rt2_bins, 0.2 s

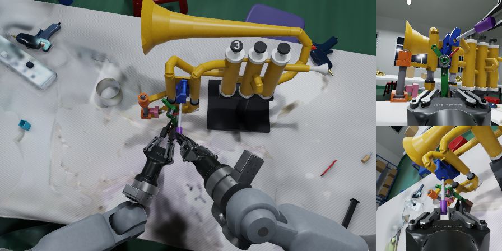R 399 143 299, 63 60 -49, 11 -70 -70, 15. L 479 186 183, 96 -20 19, -22 -97 9, 16. Camera 95 58 1046, 41 9 -91, 21 -98 0

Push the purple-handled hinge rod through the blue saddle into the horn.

0 128 128 128 128 128 128 255 129 127 128 128 128 135 255
